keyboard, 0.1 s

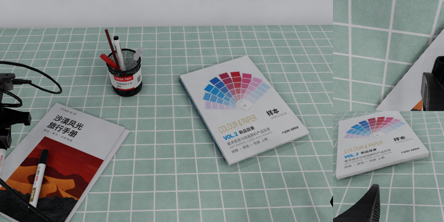R 322 435 158, -15 37 92, 99 10 12, 100. L -351 505 314, -11 99 -7, 99 11 12, 16. Camera 569, 0 79 62, 100 0 0

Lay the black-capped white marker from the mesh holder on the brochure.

L> f7 s2 l1 x16
